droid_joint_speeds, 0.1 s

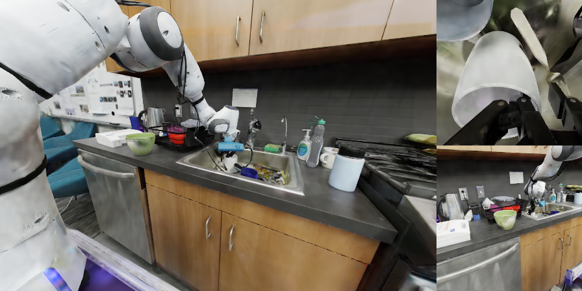R joints -5 46 -9 -93 40 149 -68, 727 -135 92, 29 16 -94, -44 90 2, 27. Camera -47 -371 422, 90 32 -28, 35 -94 3

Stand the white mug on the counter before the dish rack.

[0.01, 0.00, -0.01, 0.01, -0.04, -0.01, 0.05, 1.00]
